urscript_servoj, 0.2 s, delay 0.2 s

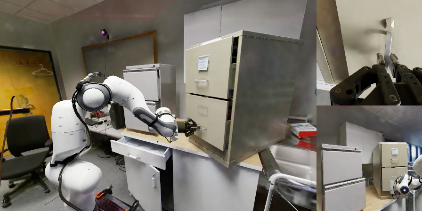R joints 11 8 -35 -121 -141 149 -118, 652 -337 219, 72 -67 -18, 13 -13 98, 11. Camera -168 -551 588, 81 54 -24, 54 -84 -5
servoj([0.1886, 0.1343, -0.6161, -2.1067, -2.4653, 2.6037, -2.0520])
rq_move(220)

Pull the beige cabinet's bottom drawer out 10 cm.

servoj([0.2132, -0.0464, -0.6027, -2.3060, -2.4891, 2.5099, -2.1139])
rq_move(255)
